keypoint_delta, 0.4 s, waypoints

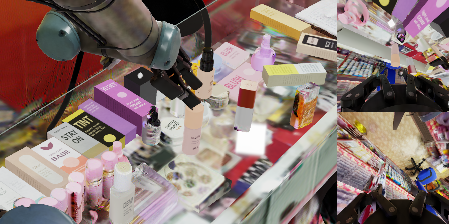R 340 525 43, 48 88 8, -14 -1 99, 88. L 97 800 1117, 70 71 -10, 13 0 99, 52. Camera 940, 4 60 80, 100 -6 0

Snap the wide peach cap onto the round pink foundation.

L500454500500500505499501496
